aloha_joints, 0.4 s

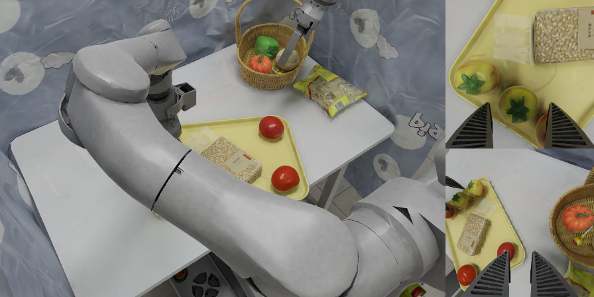R joints 46 -43 -144 -81 103 -57 35, 549 -231 213, 8 35 -93, 54 -80 -26, 37. L joints -24 26 128 -87 -59 50 -44, 532 154 70, -1 0 -100, -99 -17 1, 95. Camera -46 379 906, 50 -34 -80, -56 -83 0
[-0.414, 0.460, 2.239, -1.523, -1.028, 0.877, -0.765, 0.79, 0.798, -0.759, -2.510, -1.414, 1.798, -0.995, 0.605, 0.31]

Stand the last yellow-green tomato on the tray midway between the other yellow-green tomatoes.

[-0.567, 0.472, 2.242, -1.562, -1.030, 0.913, -0.886, 0.79, 0.798, -0.759, -2.510, -1.414, 1.798, -0.995, 0.605, 0.32]
